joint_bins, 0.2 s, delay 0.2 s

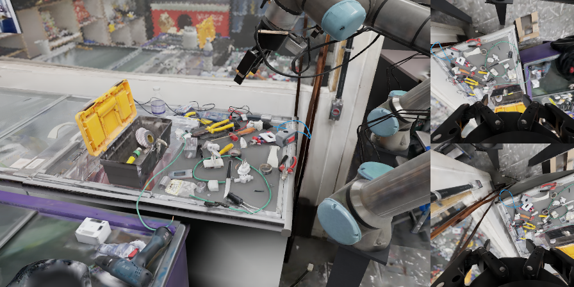R joints 76 -125 111 -105 -83 -11, 379 -231 418, 50 0 -87, 2 100 1, 88. L joints 71 -122 109 -104 -82 -19, 398 351 413, 47 0 -88, -4 100 -3, 87. Camera 26 1079 708, 46 -71 -53, -84 -54 0

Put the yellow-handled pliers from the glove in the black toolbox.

128 128 128 128 128 128 255 125 162 111 125 124 93 254
